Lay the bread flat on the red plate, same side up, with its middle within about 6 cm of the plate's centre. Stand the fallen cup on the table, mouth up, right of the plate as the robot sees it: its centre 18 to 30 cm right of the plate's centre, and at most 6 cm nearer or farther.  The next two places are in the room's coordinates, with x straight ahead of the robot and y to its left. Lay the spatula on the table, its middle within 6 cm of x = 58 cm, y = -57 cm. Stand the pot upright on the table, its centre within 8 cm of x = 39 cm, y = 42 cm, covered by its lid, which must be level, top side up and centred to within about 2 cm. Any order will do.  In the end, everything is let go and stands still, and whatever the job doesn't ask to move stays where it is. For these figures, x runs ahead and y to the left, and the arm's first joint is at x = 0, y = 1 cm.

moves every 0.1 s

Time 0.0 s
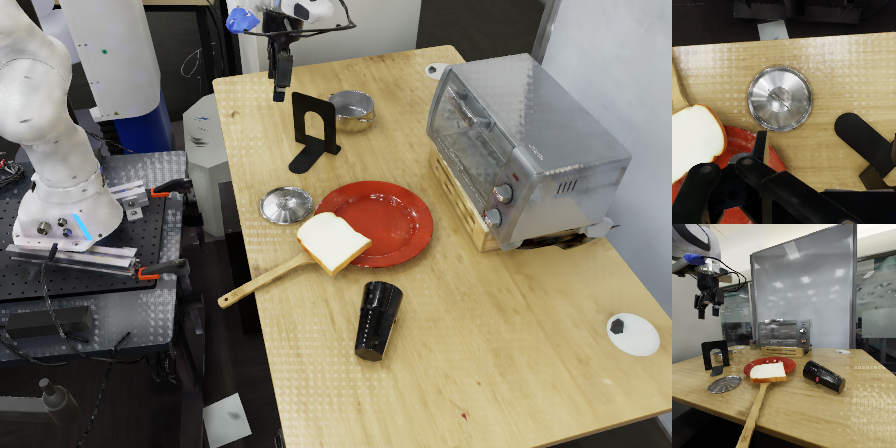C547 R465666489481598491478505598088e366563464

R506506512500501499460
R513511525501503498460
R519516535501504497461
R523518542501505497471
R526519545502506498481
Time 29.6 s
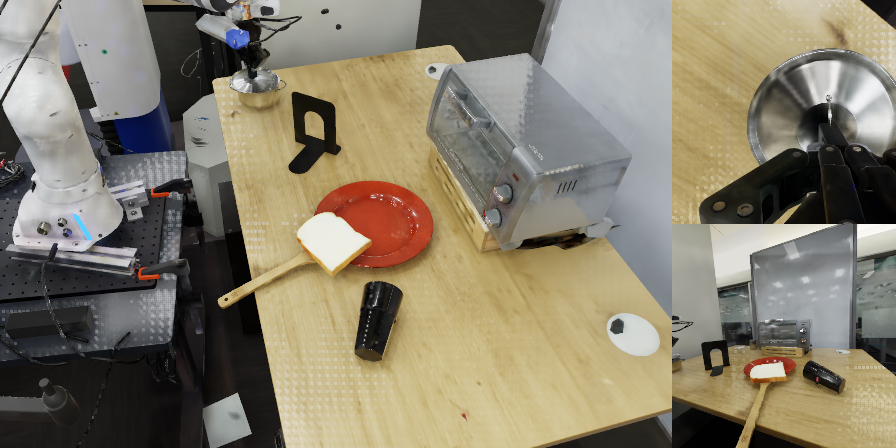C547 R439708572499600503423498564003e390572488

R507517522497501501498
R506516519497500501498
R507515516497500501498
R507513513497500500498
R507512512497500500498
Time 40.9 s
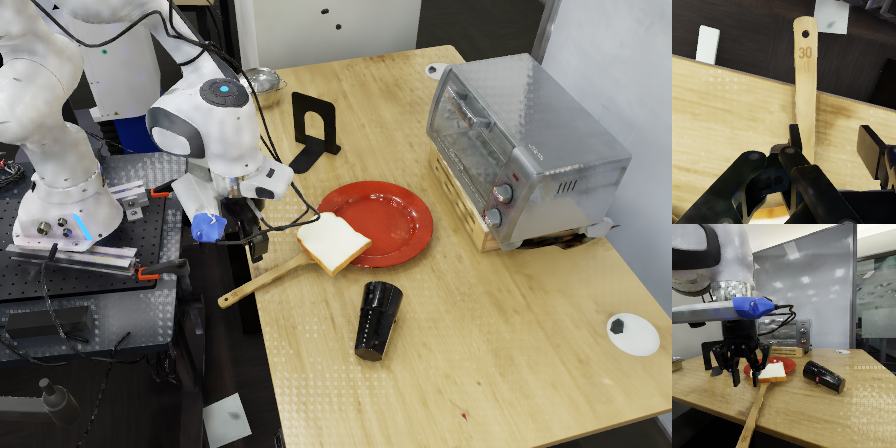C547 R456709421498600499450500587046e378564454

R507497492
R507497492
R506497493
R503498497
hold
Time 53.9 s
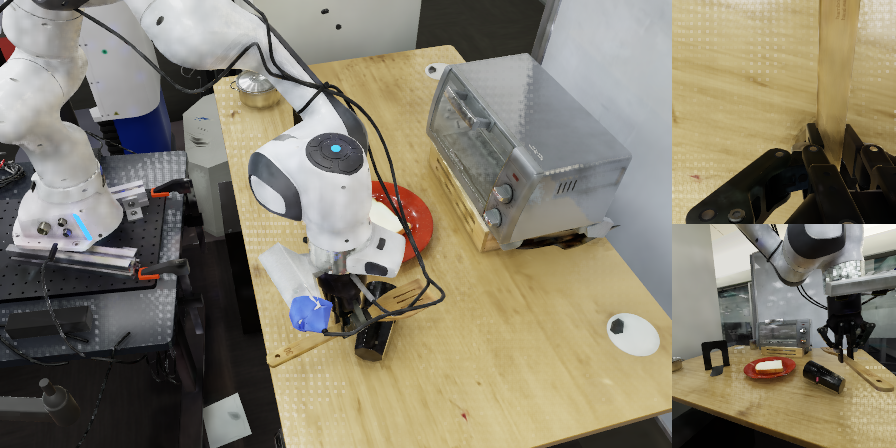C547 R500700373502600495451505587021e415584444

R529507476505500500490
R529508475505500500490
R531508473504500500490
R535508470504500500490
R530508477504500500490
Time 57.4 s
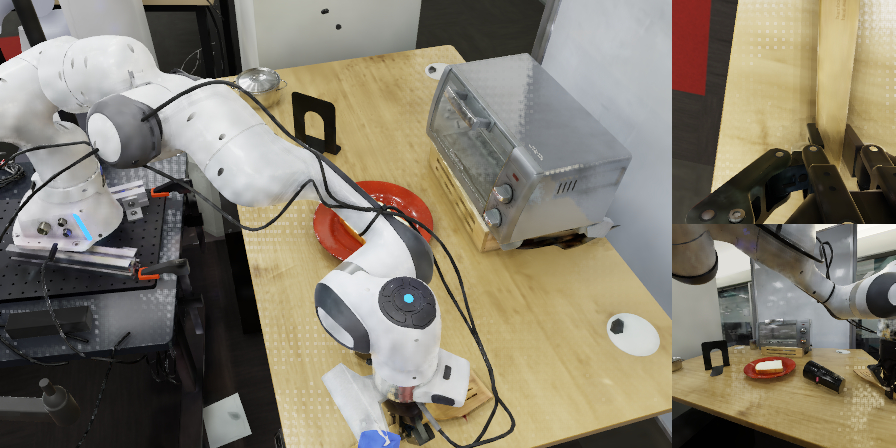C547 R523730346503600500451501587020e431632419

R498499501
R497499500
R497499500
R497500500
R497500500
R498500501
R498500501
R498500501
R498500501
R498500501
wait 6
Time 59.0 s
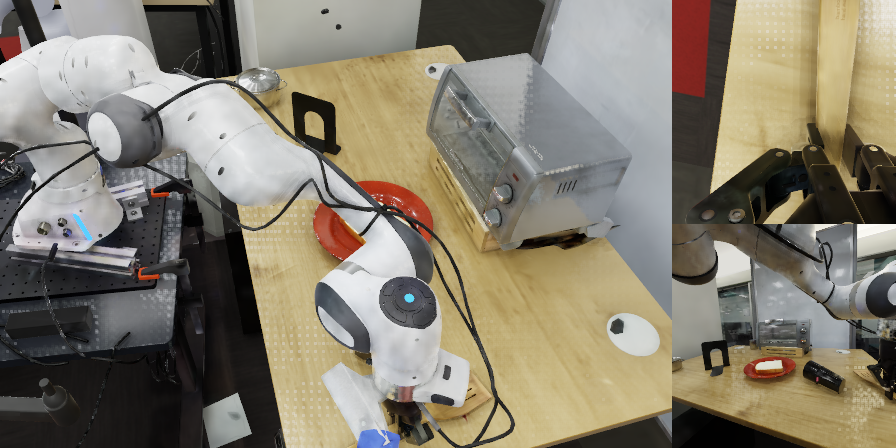C547 R523730346503600500452501588020e431632420

R500499500500500500521
R500499500500500500521
R500499500500500500521
R500499500500500500511
hold
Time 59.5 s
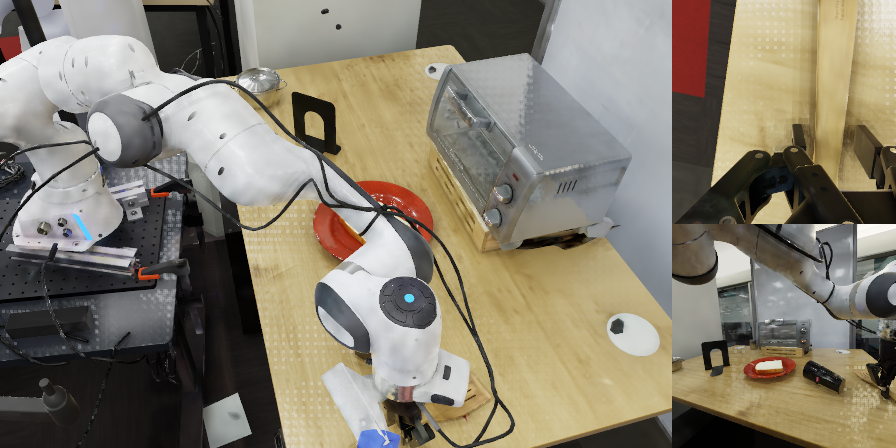C547 R523730346503600500452501588041e431632420

hold
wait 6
R499479501
R499457501
R498441509500497501540
R497433517499494502540
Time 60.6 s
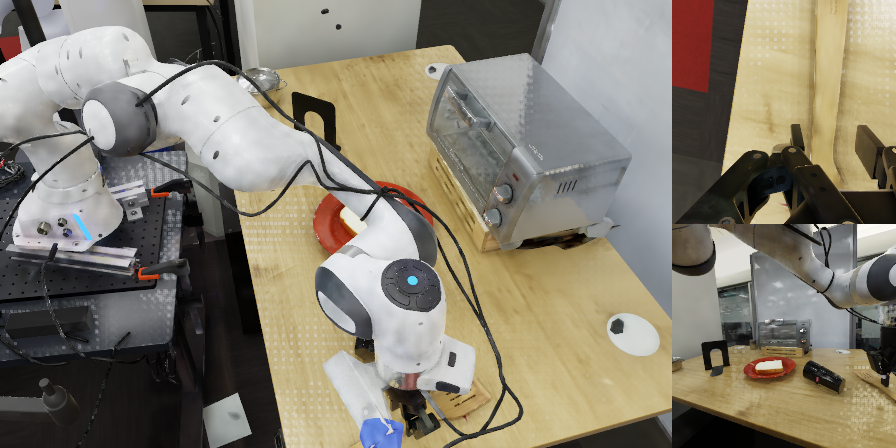C547 R524719346504600500451502587048e431626421

R494447530498488503540
R492463540497484505535
R489479541496483505525
R488488543495481505516
R489490542495480504506
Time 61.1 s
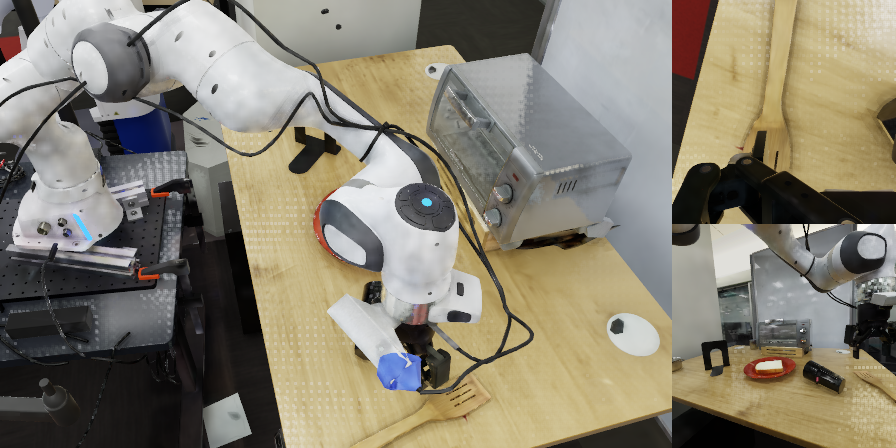C547 R523705361498600498438500579088e429610431

R491491535495481503500
R492491535494480503500
R493492536494479502500
R495494531494481502500
R496496535494480501500
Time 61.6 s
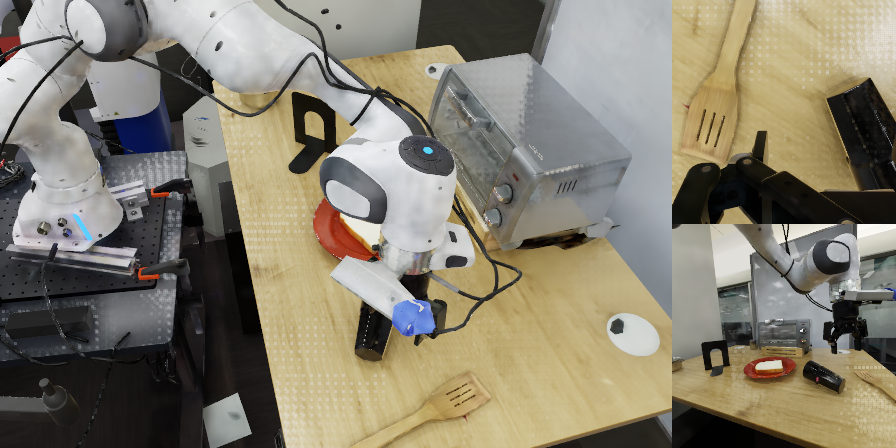C547 R520703376493600493423499564088e427599440

R497497537494479501500
R498497532494481501500
R499497535494480501500
R500498533495480501500
R501498531495481500500
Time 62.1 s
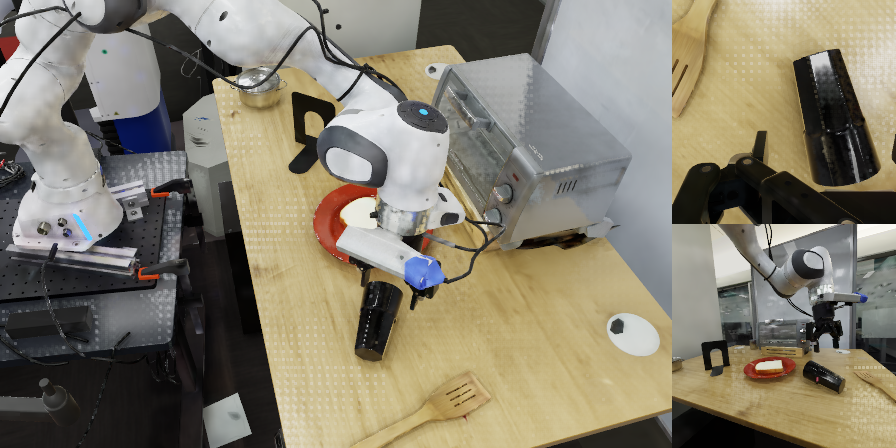C547 R518702391490599487412498547088e424593448

R502498521496486499500
R503498516496487499500
R504499513497488498500
R505499512497488498500
R506499511497489498500
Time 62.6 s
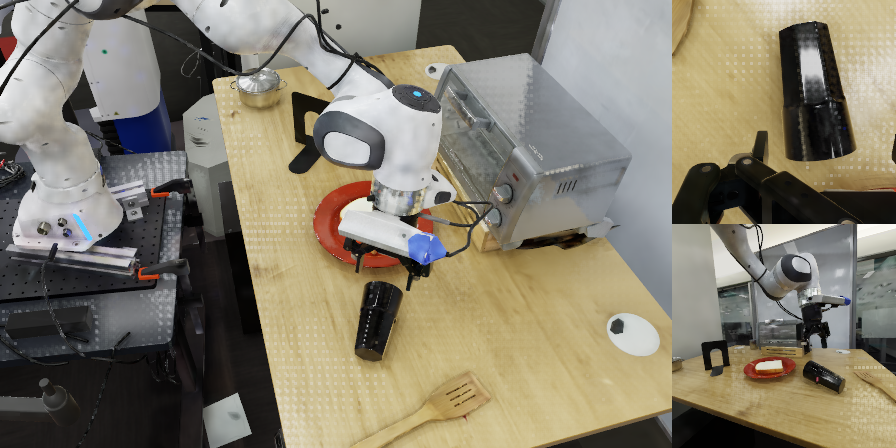C547 R516703398490598484408497538088e422590451

R507499509497490498500
R508498508497490498500
R508498506497491498500
R509498506497491498500
R509499506497491497500
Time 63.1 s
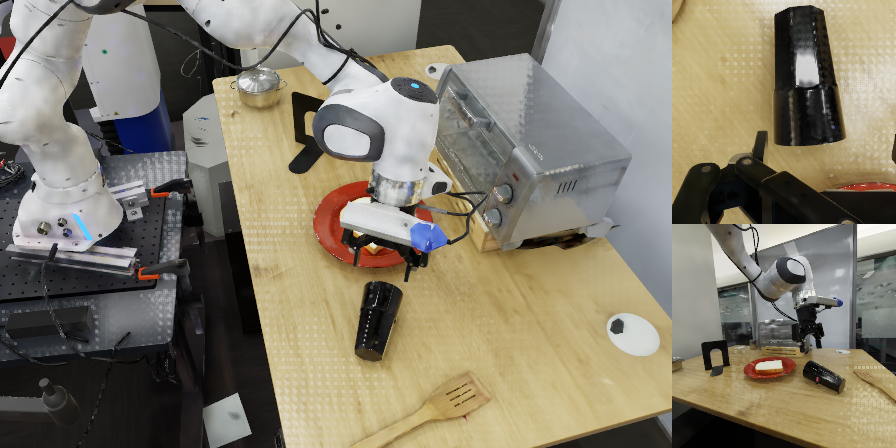C547 R515703402489598482406495533088e421588453

R509498503497492497500
R509498500498493497500
R509497498498494497500
R510497497498495497500
R510497496498495497500
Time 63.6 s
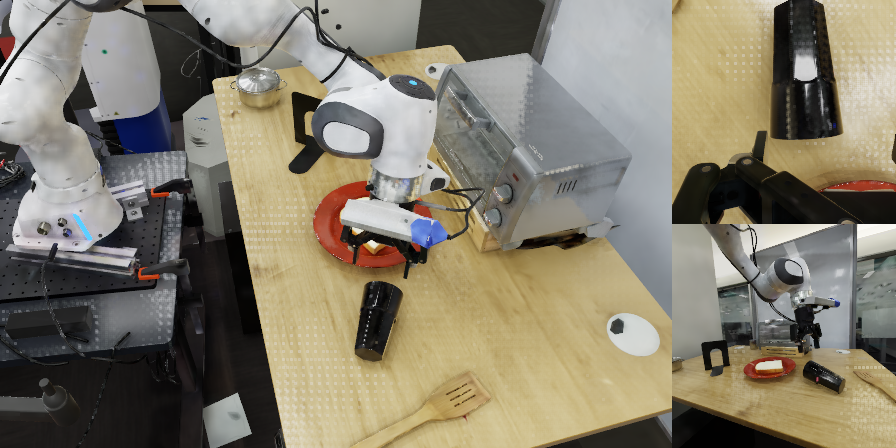C547 R515703404490598481405496530088e420588454

R510498496498495497500
R508498497499496497500
R505499498500498498500
R502500499
R501500498
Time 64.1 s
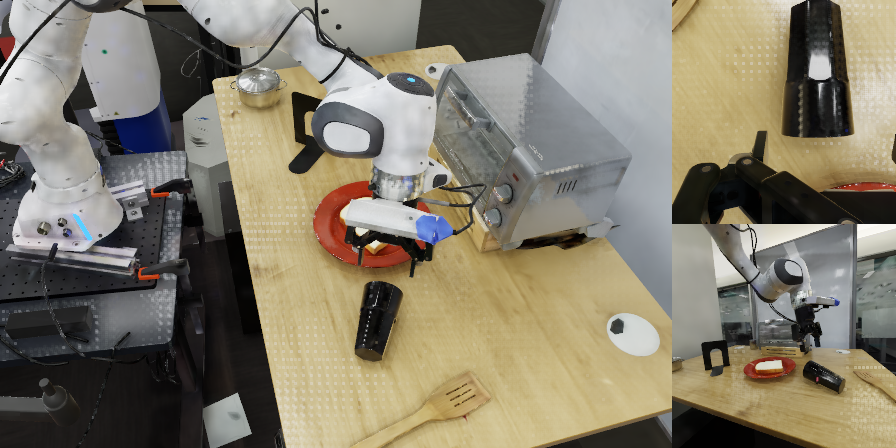C547 R517703403493598480403498526088e420588454

hold
hold
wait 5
R499514497500499500500
R498529493500498500500
R497540491500497500500
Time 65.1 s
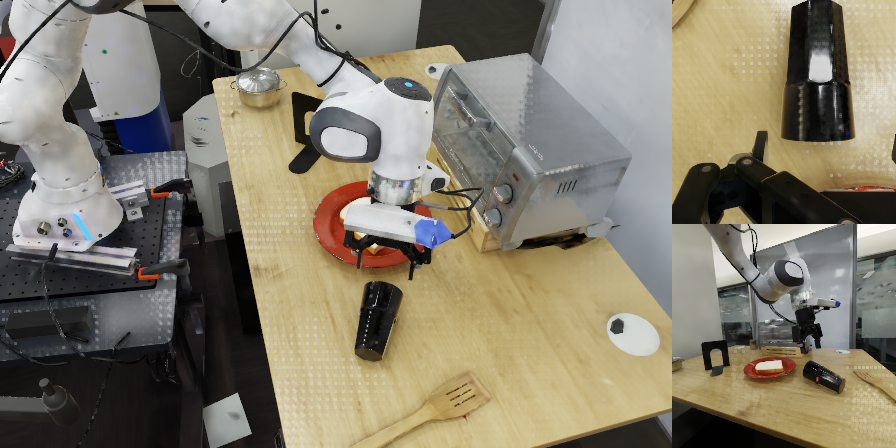C547 R517705403494598480403499525088e421588453

R498538491
R500537491
R502532492
R503529493
R503523495
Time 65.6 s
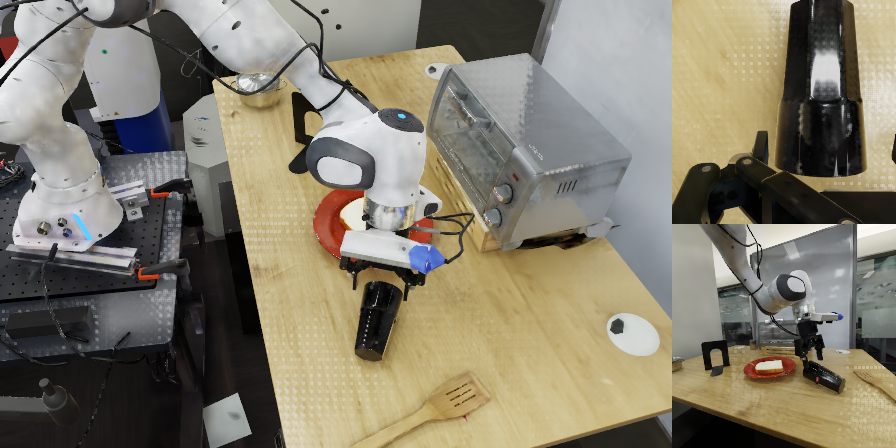C547 R515716400494598480403499524088e424592451

R503521495
R503518496
R503517496
R503517496
R503517496
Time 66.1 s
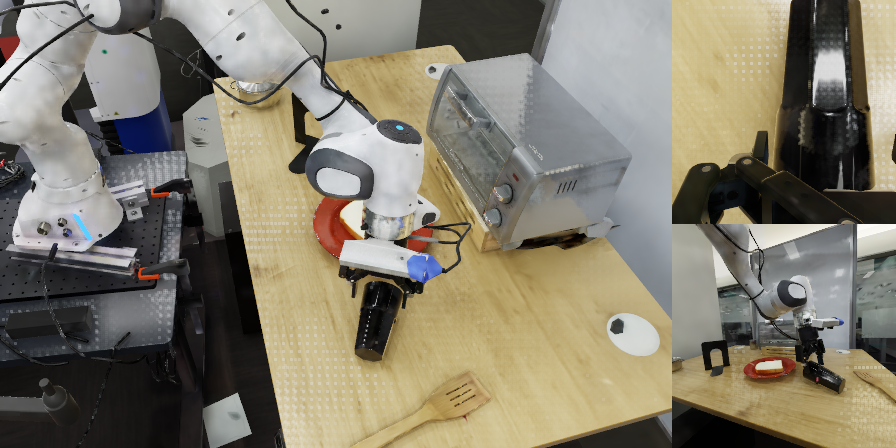C547 R515721399494598480403499523088e426594450

R503517496
R503516496
R504513497
R504510497
R504508497
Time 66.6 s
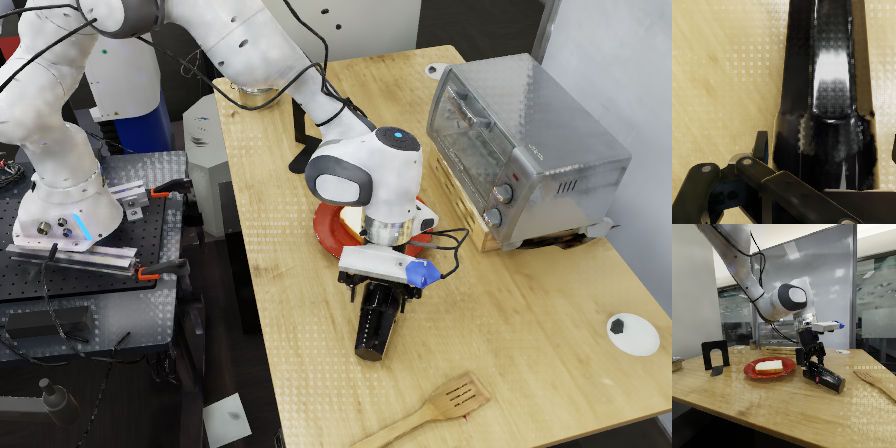C547 R515723399494598479403498523088e427596450

R505507497
R505507498
R505507498
R504505499
R504503499
R503501500
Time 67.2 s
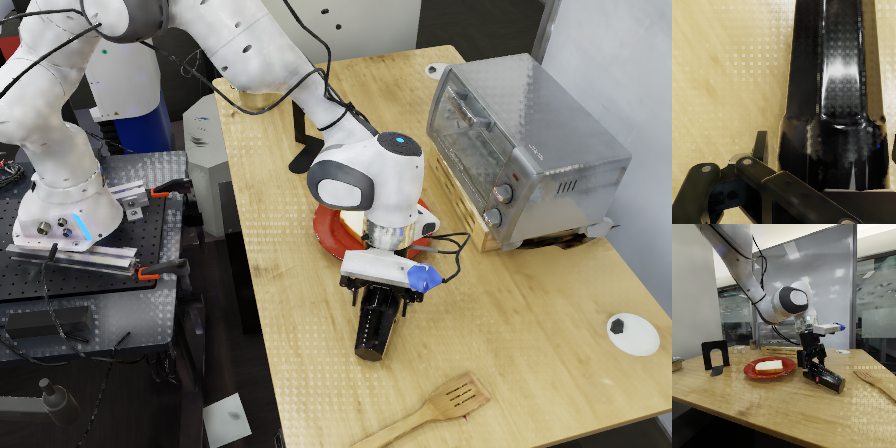C547 R515725398494598479403498523088e428597450

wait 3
R498499501
R498500501
R498500501
R498500501
R498499501
R498500501
R498500501
R498499501
R498500501
R498500501
R498500501
R498499501
R498499501
R498499500500500500460
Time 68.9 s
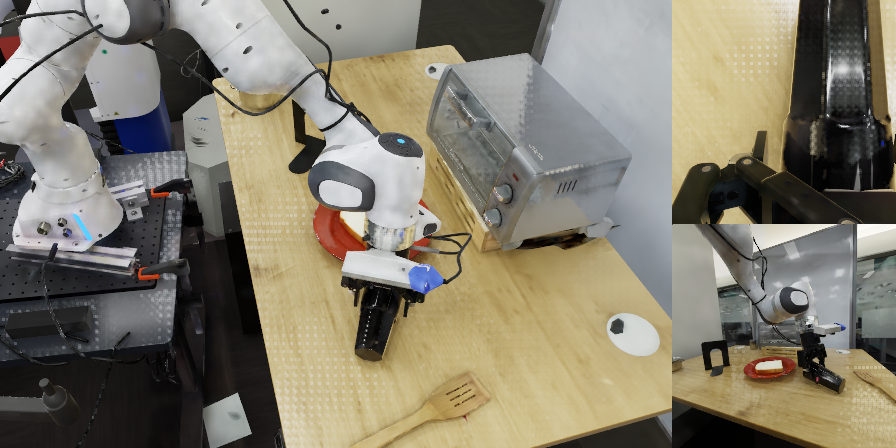C547 R516726398494598480403499523088e428597450

R499499500500500500460
R499499500500500500460
R499498500499500500460
R499498500499500500460
R499498500499500500460
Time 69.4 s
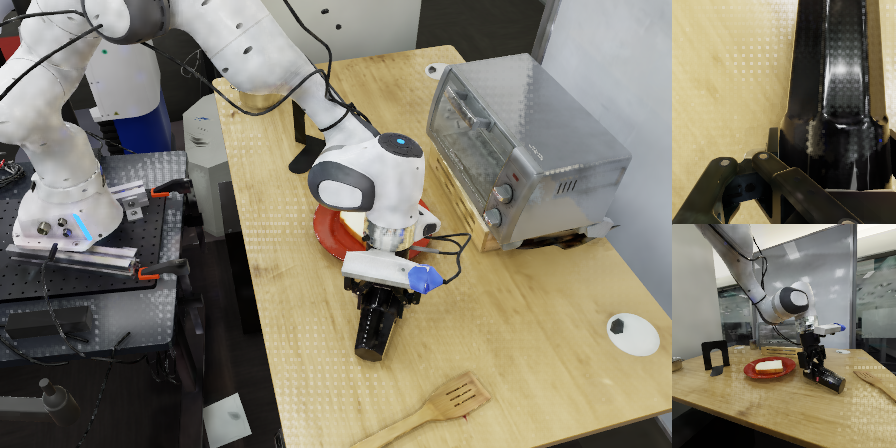C547 R516726398494598480403499523073e428597450

R499498500499500500460
hold
hold
hold
hold
R502484500507501497490
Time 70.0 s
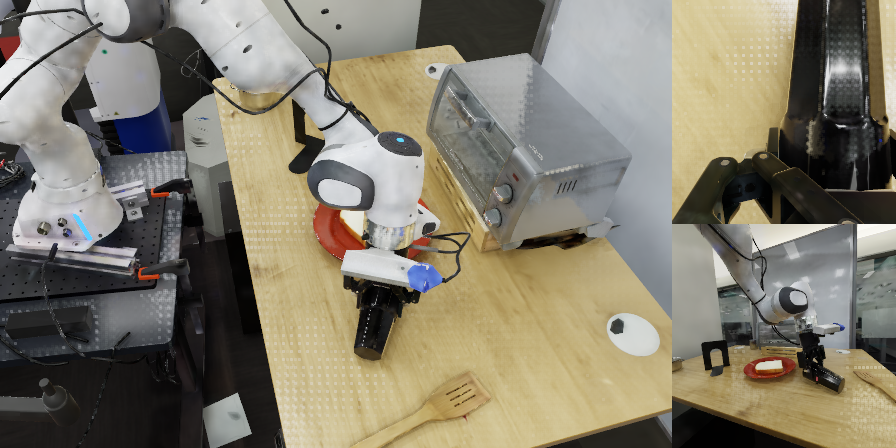C547 R515725399494598480403498523073e428597450

R504470501514502495490
R506458503521502493490
R505451503525502492490
R507454504527501491490
R509461506527501491490
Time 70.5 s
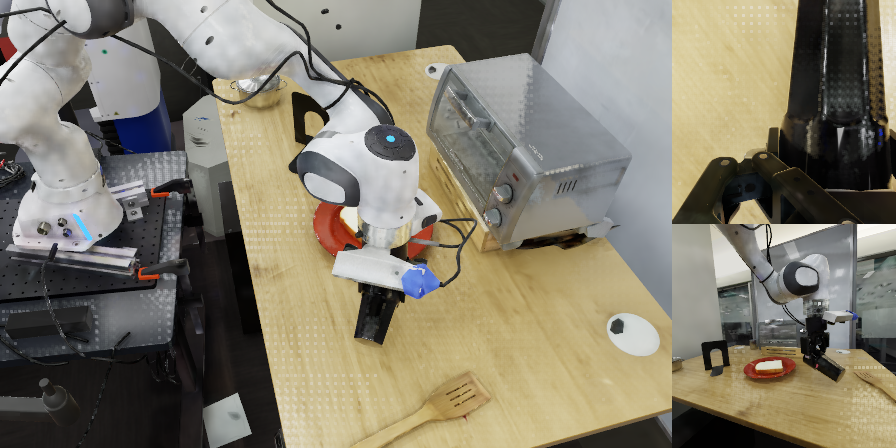C547 R516712399501600500404501527073e421591443

R511472507527500491490
R512480507527500490490
R514486506527500490490
R515489505527501490490
R517493503527501490490
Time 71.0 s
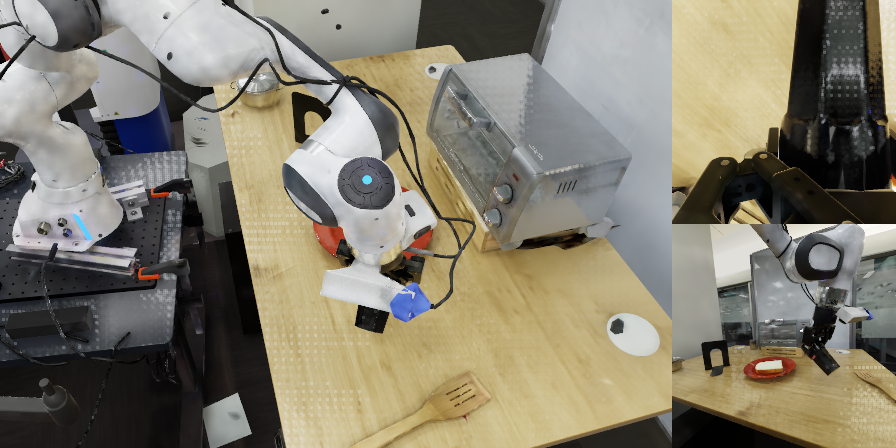C547 R517702402511593534405501530073e416590433

R518497502527501489490
R519500501527501489490
R520502500527501488490
R520503499527501488490
R521502498528501488490
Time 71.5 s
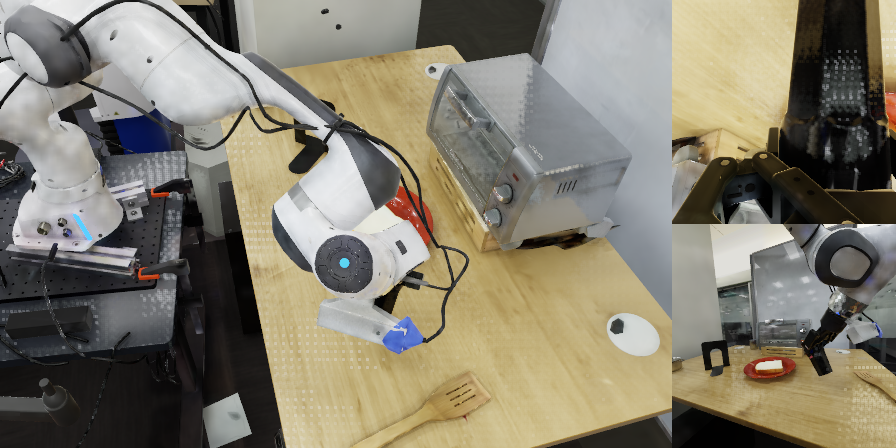C547 R519702404521577561405500533073e416597422

R520502497528502487490
R520502496528502487490
R520502495528502487490
R519501494528502486490
R518503493523502488490
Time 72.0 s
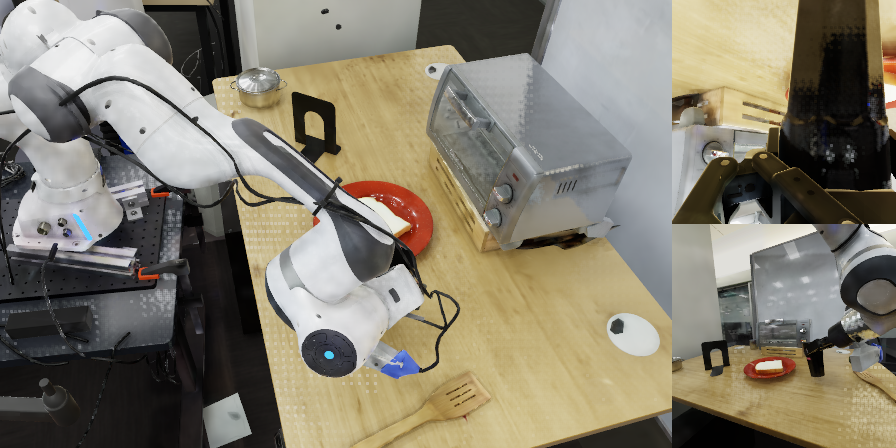C547 R521703406529552581406498535073e416609411

R516505492518502489490
R514505491514502491490
R513503492513502491490
R512502492512502492490
R510500491509501492490
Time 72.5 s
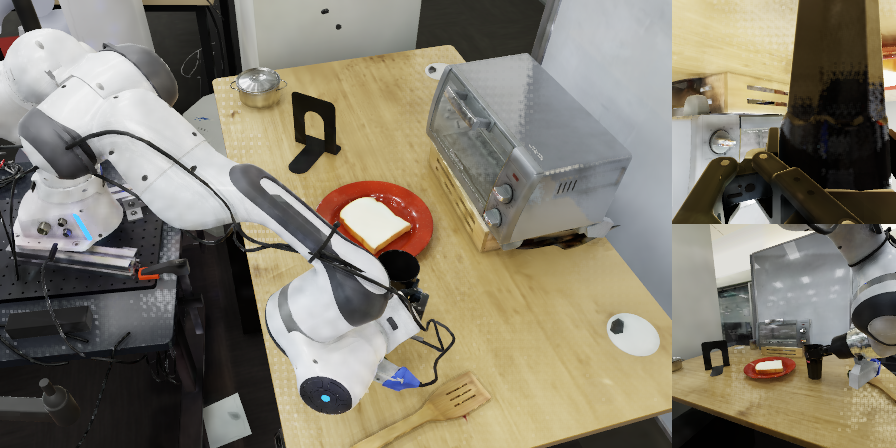C547 R523706407532539586407497536073e417619406

R508498490507501493490
R508496490505501494490
R507495490504501495490
R506495490504501495490
R505495491504501495490
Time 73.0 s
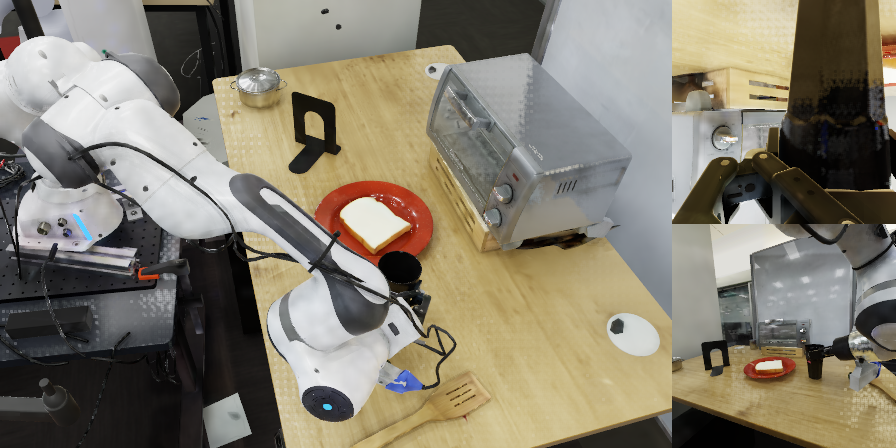C547 R525707406533536587407498536073e417622405

R504497491504502496490
R503499493502501497490
R502499496
R502499499
R502498501
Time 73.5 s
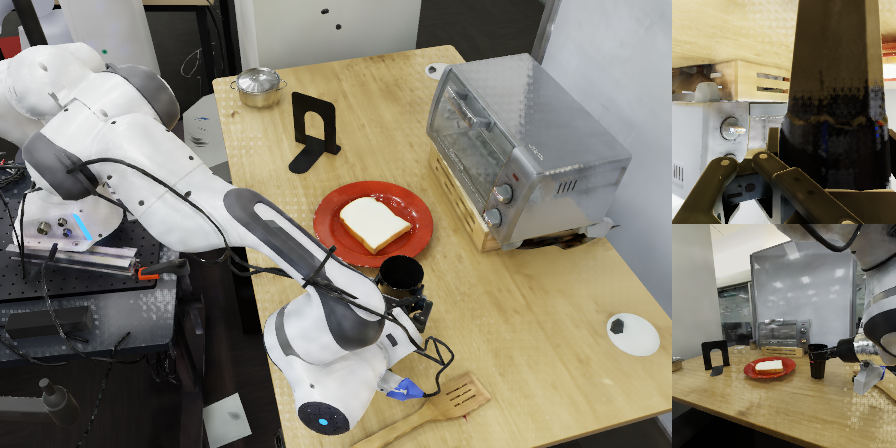C547 R525706404535532588407500537073e417625403

R501499502
hold
R499501502
R499501501
R499501501
R499501501
R498501500
R498501500
R498501500
R498501500
